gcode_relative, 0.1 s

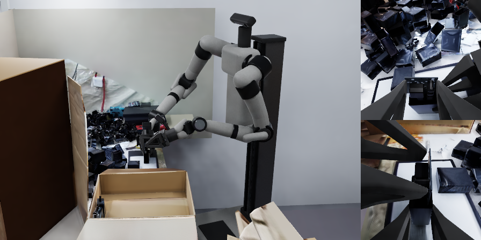R 464 25 39, 29 88 -37, 95 -31 0, 23. L 461 43 91, 90 -23 -36, -32 -92 -22, 34. Camera 910 1701 831, -32 -88 -34, -94 34 0

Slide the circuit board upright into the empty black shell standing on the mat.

T1 G91 G1 X0.2 Y0.1 Z0.4 A0.0 B0.0 C0.0 S11.8
T2 G91 G1 X-0.3 Y-1.0 Z-1.3 A-0.1 B0.1 C-0.1 S23.8
